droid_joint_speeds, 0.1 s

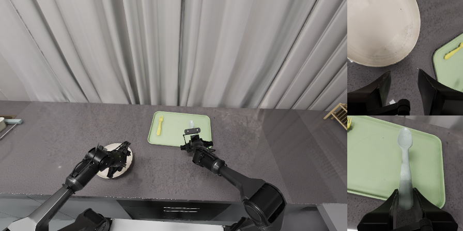R joints 40 89 -59 -55 35 65, 382 -124 72, 75 -1 -66, 14 -98 17, 22. L joints -24 60 -53 6 59 -92, 238 206 111, 47 -10 -88, 79 -39 47, 43. Camera -103 -18 787, 68 2 -73, 5 -100 2

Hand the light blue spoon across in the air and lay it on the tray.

[-0.51, 0.14, -0.17, 0.44, -0.19, -0.30, 1.00, 0.20, -0.40, 0.35, 0.00, 0.08, -0.23, 0.57]
